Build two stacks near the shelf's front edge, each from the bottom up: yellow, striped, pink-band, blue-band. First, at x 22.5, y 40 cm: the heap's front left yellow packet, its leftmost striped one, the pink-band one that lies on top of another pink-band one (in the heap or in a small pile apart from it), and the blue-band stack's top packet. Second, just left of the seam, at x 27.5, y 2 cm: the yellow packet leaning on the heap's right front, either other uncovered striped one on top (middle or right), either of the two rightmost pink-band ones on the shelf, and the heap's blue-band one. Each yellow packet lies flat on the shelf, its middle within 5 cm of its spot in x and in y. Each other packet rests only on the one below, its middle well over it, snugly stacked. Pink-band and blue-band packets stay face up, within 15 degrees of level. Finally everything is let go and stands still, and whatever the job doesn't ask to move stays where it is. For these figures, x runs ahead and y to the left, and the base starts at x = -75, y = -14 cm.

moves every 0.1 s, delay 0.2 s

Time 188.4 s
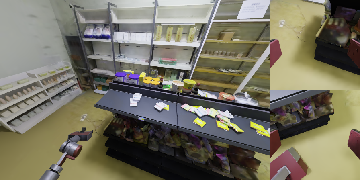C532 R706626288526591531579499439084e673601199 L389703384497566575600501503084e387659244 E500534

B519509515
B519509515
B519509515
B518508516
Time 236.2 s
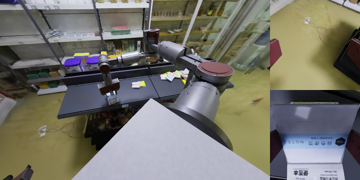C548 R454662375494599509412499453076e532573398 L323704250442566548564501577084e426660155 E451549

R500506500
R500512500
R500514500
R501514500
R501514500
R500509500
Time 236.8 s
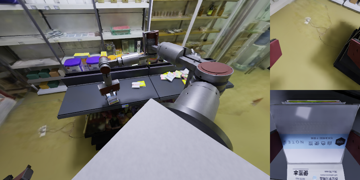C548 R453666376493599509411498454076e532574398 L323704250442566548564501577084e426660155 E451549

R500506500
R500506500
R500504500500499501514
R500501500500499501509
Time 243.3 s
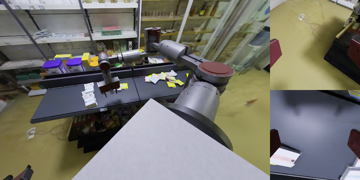C548 R450659376493599509412498452084e530572399 L320706250442566547564501577084e423662156 E451549

B489484500
B489483500
B489483500
B490483500
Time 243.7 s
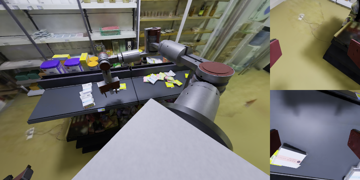C548 R452654375493599509412498452084e532566399 L323700248442566547564501577084e426656155 E451549

B489484500
B489484500
B489484500
B489484500
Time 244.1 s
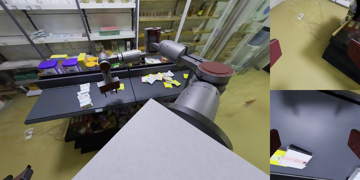C548 R455652376493599509413498451084e534564400 L326698248441566547563501578084e430654155 E451549

B489483500
B489483500
B489483500
B489483500
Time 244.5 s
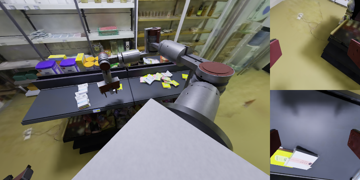C548 R453655376493599509412498452084e533568400 L324702249442566547563501577084e427658156 E451549

B489484500
B490484500
B490484500
B490484500
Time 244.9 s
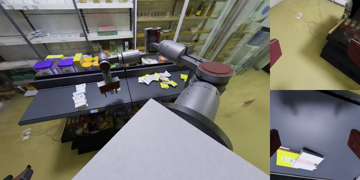C548 R453653376493599509412498453084e533566399 L323700250442566548564501577084e426656156 E451549

B489484500
B489484500
B489483500
B489483500
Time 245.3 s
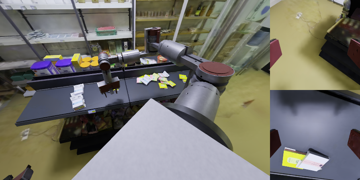C548 R454652376493599509412498452084e534564399 L325698249442566547563501577084e428654155 E451549

B489483500
B489483500
B489484500
B489484500
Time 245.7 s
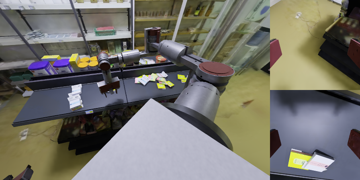C548 R454654377493599509412498452084e533566400 L324700251442566547564501577084e426656157 E451549

B489484500
B489484500
B489483500
B489483500
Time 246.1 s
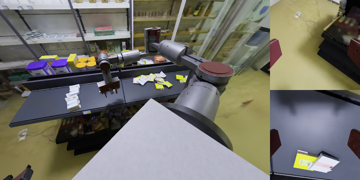C548 R452656378493599509412498452084e531568401 L322702251442566547564501577084e425658157 E451549

B489483500
B489483500
B489484500
B489484500
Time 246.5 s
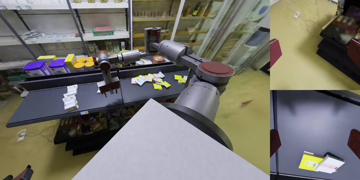C549 R453653375493599509412498453084e533565398 L322699250442566548564501577084e425655155 E451549

B489484500
B489484500
B492488500
B495491500
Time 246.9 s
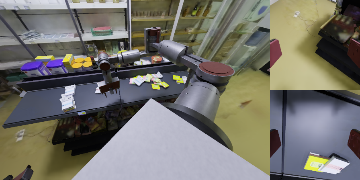C548 R450656378493599509412498452084e529569401 L320703252442566547564501577084e423659158 E451549

B498495500
hold
hold
hold
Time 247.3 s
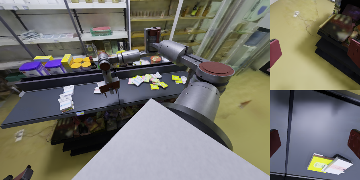C548 R452654374493599509412498452084e532566397 L322700247442566547564501577084e425656153 E451549

R504500505500502499500e503499501
R515502517499505498500e514497505
R530504533497509498500e530494510
R546505547496514497500e546492514
R561505556495519496500e558490513
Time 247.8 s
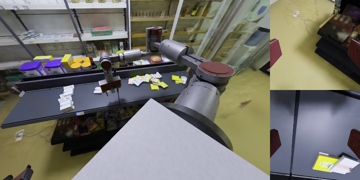C548 R459654381495600507409499459084e540564399 L322700247442566547564501577084e425656153 E451549

R574504559494522497500e569488511
R585503559493525498500e579487505
R595502556492528499500e586487498
R599500548491529501500e588488489
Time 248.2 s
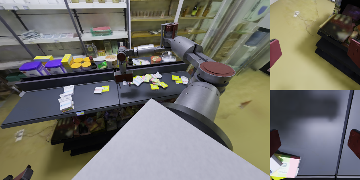C548 R489656405501600499401501490084e567560402 L322700247442566547564501577084e425656153 E451549

R602499540492530503500e589489480
R603499531493531504500e587490471
R599499521493531505500e581493464
R592498513494530506500e573495459
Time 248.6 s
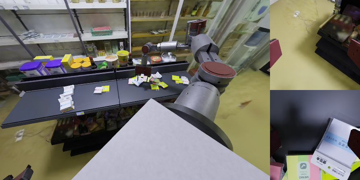C548 R533656423494599487406499534084e603555395 L322700247442566547564501577084e425656153 E451549

R582499505495527507500e562496457
R572500500496523506500e552498458
R559500497497519505500e540498464
R543500496498514504500e529499472
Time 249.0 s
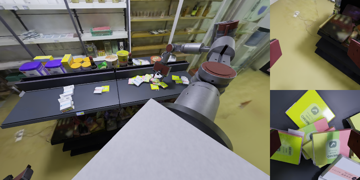C548 R569656425479597485427495568084e630553379 L322700248442566548564501577084e425656154 E451549

R524500497499508502500e516501483
R508500499500503501500e506500493
hold
hold
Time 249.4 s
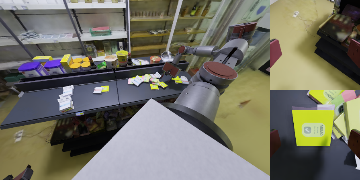C548 R578655428473595486437493577084e637552375 L321699249442566547563501577084e425655156 E451549

hold
hold
R501512501e495498506
R505536502499500499500e486496515
R509541501499501498500e483497518
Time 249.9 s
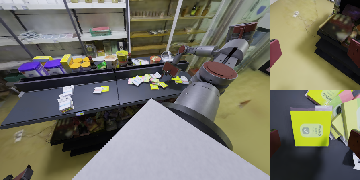C548 R578659429473595487437493577084e635551376 L321699249442566547563501577084e425655156 E451549

R505521500e492499509
R501504499
hold
hold
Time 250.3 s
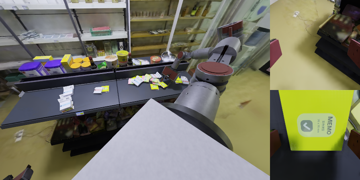C548 R580668428475596486437495578084e632551380 L321699249442566547563501577084e425655156 E451549

hold
R500503500498500501500
R500505501497500502500
R499505500
R498506498
R498506498
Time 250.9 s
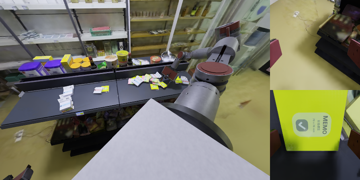C548 R580668429472595484437495578084e631551381 L321699249442566547563501577084e425655156 E451549

R498506499
R499503500500500500481
R500501500500500500481
R500500500500500500490
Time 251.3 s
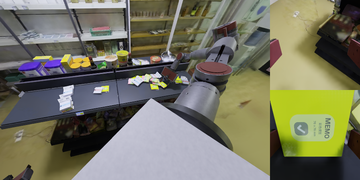C548 R579671429472595484437495578076e630551382 L321699249442566547563501577084e425655156 E451549

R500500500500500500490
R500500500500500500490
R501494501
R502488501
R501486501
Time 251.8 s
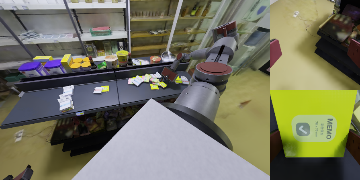C548 R579670428473595483437496578076e630551382 L321699249442566547563501577084e425655156 E451549

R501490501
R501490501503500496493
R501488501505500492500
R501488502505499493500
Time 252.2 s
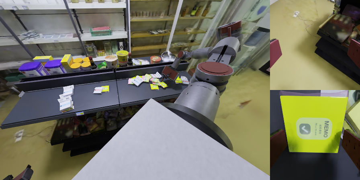C548 R580666428475596485437497578068e632551380 L321699249442566547563501577084e425655156 E451549

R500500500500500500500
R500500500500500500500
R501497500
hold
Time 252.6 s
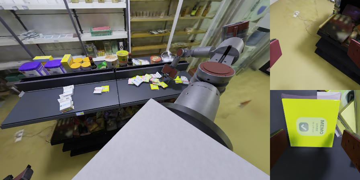C548 R581663428481597487437498578067e634551378 L321699249442566547563501577084e425655156 E451549

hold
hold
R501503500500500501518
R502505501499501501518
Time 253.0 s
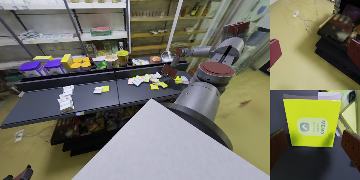C548 R580662429480597489436496577073e634551378 L321699249442566547563501577084e425655156 E451549

R502504500499501501505
R501504500
R501504501499500501500
R501503501
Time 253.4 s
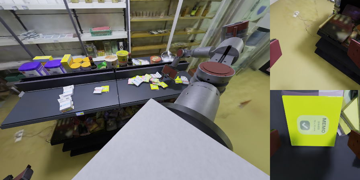C548 R581664429479597488438496578084e634551378 L321699249442566547563501577084e425655156 E451549

R501503500
R501503500499501501500
R501503500
R501502500
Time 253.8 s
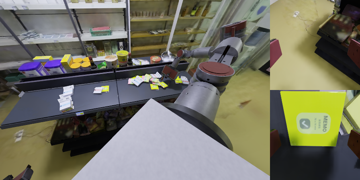C548 R581665429478597487438496578084e633551379 L321699249442566547563501577084e425655156 E451549

R501502500
R500502500
R500502500499500501500
R501502501
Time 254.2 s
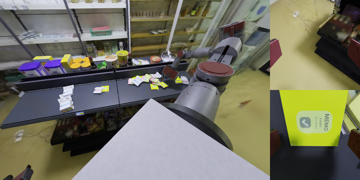C548 R582666429477596487438496579084e633551379 L321699249442566547563501577084e425655156 E451549

R501502500
R500502500
R500502501500501501500
R501502500
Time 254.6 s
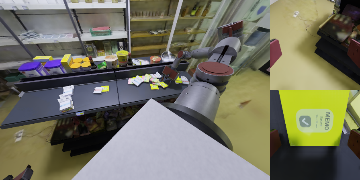C548 R582667430476596486439496579084e632551380 L321699249442566547563501577084e425655156 E451549

R501502500
hold
hold
hold
